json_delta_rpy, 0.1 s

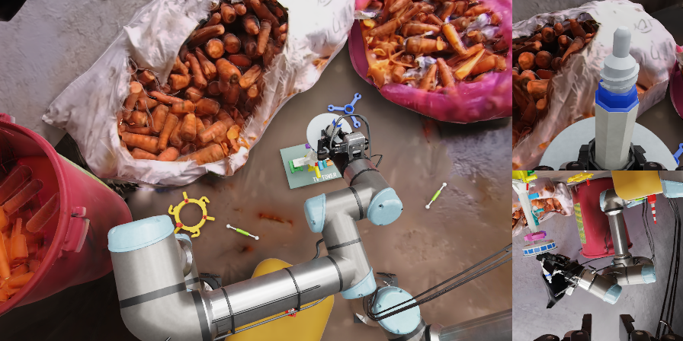R 245 -633 315, 7 97 22, -97 2 23, 28. L 473 -117 328, 76 20 -61, 24 -97 -2, 38. Camera 139 92 1265, 24 0 -97, 0 -100 0

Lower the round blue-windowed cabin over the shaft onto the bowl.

{"left": {"position": {"x": 0.0, "y": 0.0, "z": -1.8}, "grip": 0.00}}
